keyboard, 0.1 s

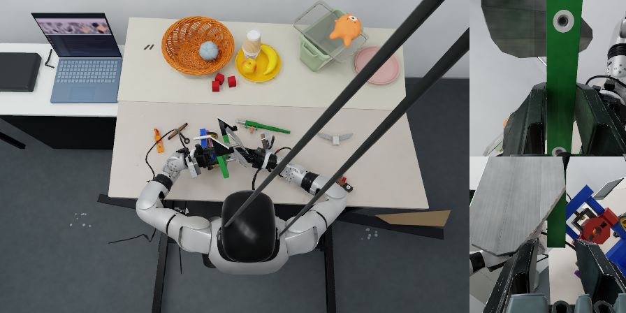R 11 908 311, -97 -15 21, 4 72 69, 31. L -21 833 280, 93 -36 3, 28 66 -70, 20. Camera 1046, 1 95 31, 100 -1 0

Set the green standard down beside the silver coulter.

R> a3 L> x20
